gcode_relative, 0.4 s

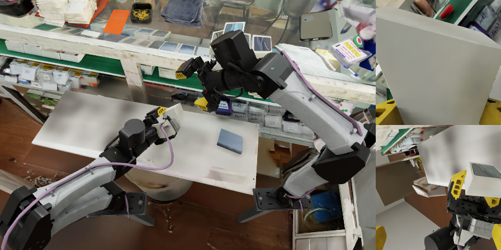R 253 31 368, 31 71 -63, -37 -52 -77, 93. L 258 108 199, 76 -59 -27, -60 -49 -63, 62. Camera -141 41 849, 50 0 -87, -3 -100 -1

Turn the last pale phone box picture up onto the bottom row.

T1 G91 G1 X-0.5 Y0.7 Z-0.3 A0.0 B0.0 C0.0 S94.4
T2 G91 G1 X6.0 Y0.9 Z5.0 A-0.9 B-4.4 C-2.5 S44.4
